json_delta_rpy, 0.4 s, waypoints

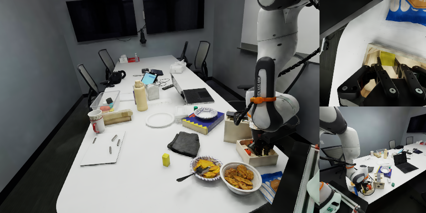R 228 -178 27, -21 -2 -98, 49 87 -12, 31. Camera 109 562 630, 66 -62 -43, -72 -69 -10

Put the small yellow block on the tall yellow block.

{"arm": {"position": {"x": -1.9, "y": 1.9, "z": 46.1}, "rotation": {"roll": 0.3, "pitch": 0.6, "yaw": 0.0}, "grip": 0.00}}
